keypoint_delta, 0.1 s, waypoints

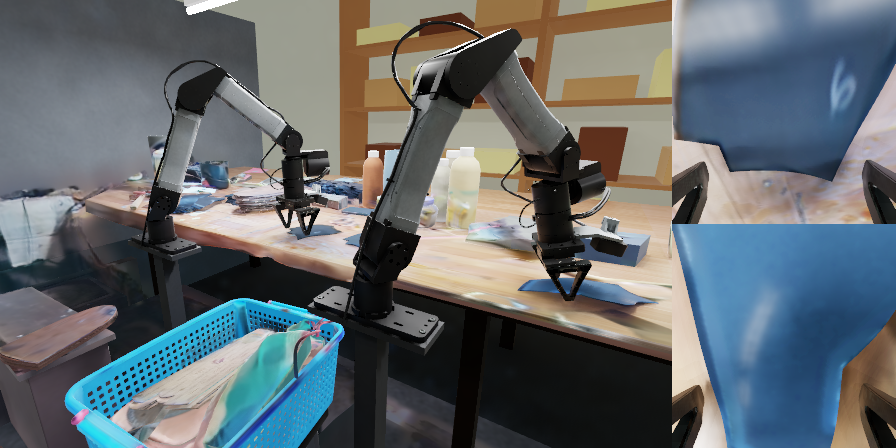R 426 295 621, 23 97 -7, -31 0 -95, 96. L -114 289 980, 3 100 3, 64 0 -76, 98. Camera 316, 0 28 96, 100 1 0

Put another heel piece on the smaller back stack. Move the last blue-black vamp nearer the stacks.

R500500501502499503500499494 L504512500494503496488499503
